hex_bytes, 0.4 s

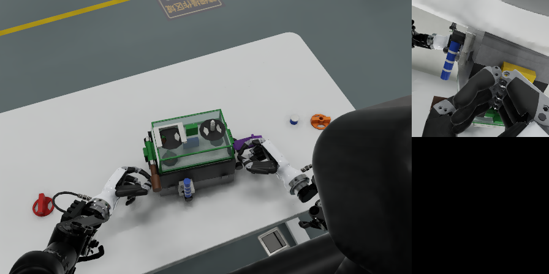R 79 884 544, -95 -26 17, 17 3 99, 0, tips -66 121 182, -75 150 201, -73 119 151, -92 124 140, -112 129 130. L -132 894 483, 90 4 43, -42 34 84, 0, tips 49 124 183, 52 161 193, 53 126 143, 74 131 135, 94 134 126. Camera 968, 0 83 56, 100 0 0

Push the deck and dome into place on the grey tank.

800800800800800800FFF800800800800800800800800800800800800800800800804800801800800800FFF800800800800800800800800800800800800800800800
